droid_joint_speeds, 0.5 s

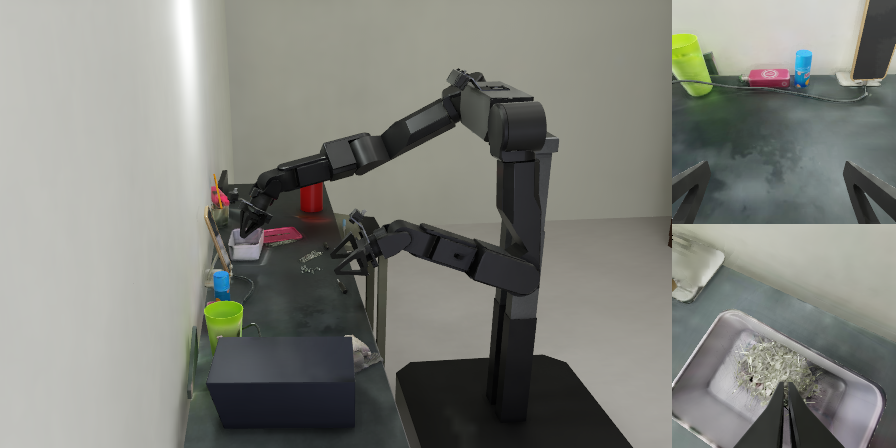R joints -58 16 52 -36 -47 11 48, 680 -167 58, 48 22 -85, 43 -90 2, 3. L joints -2 -5 1 113 4 1 -43, 438 234 128, 92 2 -39, 1 -100 -2, 99. Camera 586 1792 799, -9 -94 -34, -100 9 0

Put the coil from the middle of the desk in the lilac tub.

[-0.02, -0.08, 0.02, 0.22, 0.01, 0.08, -0.13, 1.00, 0.00, 0.00, 0.00, 0.00, 0.00, 0.00, 0.00, 0.01]
